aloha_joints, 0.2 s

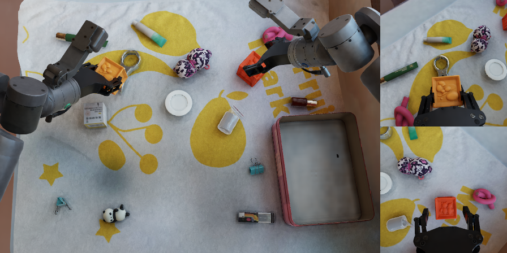R joints 51 46 -69 -83 47 49 20, 512 -167 98, 33 35 -88, 74 -68 0, 72. L joints -8 34 20 -104 -25 57 -14, 469 171 97, 54 -35 -77, -54 -84 1, 46. Camera 154 9 846, 25 -3 -97, -1 -100 2
[-0.136, 0.597, 0.346, -1.812, -0.442, 1.003, -0.249, 0.63, 0.899, 0.800, -1.202, -1.443, 0.826, 0.851, 0.345, 1.00]

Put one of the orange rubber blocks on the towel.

[-0.150, 0.590, 0.368, -1.793, -0.464, 0.992, -0.200, 0.53, 0.899, 0.800, -1.202, -1.443, 0.826, 0.851, 0.345, 1.00]
